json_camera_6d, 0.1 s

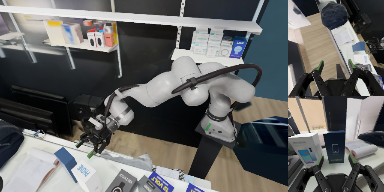R -311 282 784, -59 58 -56, -80 -36 48, 91. L -429 260 348, -40 47 79, 59 -52 61, 91. Camera 814, 0 -78 -63
{"right": {"position": [-0.311, 0.282, 0.784], "rotation": [-0.079, -0.731, -0.678, -0.802, -0.357, 0.478], "gripper": 0.091}, "left": {"position": [-0.429, 0.260, 0.348], "rotation": [-0.699, -0.712, 0.068, 0.592, -0.523, 0.614], "gripper": 0.091}}

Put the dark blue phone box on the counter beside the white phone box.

{"right": {"position": [-0.298, 0.272, 0.786], "rotation": [-0.062, -0.727, -0.684, -0.802, -0.371, 0.467], "gripper": 0.091}, "left": {"position": [-0.429, 0.260, 0.348], "rotation": [-0.699, -0.712, 0.068, 0.592, -0.523, 0.614], "gripper": 0.091}}
